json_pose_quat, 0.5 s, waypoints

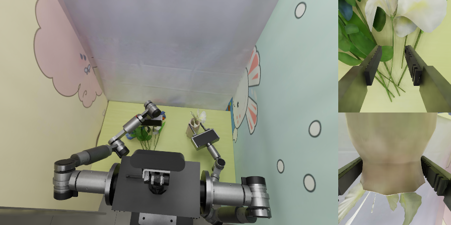R 463 -174 188, 86 49 -17, -49 87 0, 62. L 429 121 91, -10 0 -100, 5 -100 0, 29. Camera -89 -34 1335, 48 3 -88, 8 -100 1
{"right": {"position": [0.463, -0.174, 0.188], "rotation": [0.624, -0.194, 0.738, 0.166], "gripper": 0.062}, "left": {"position": [0.429, 0.121, 0.091], "rotation": [0.001, -0.998, -0.027, 0.050], "gripper": 0.029}}

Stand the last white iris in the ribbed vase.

{"right": {"gripper": 0.021}, "left": {"position": [0.423, 0.118, 0.018], "rotation": [-0.003, -0.998, -0.034, 0.052], "gripper": 0.013}}
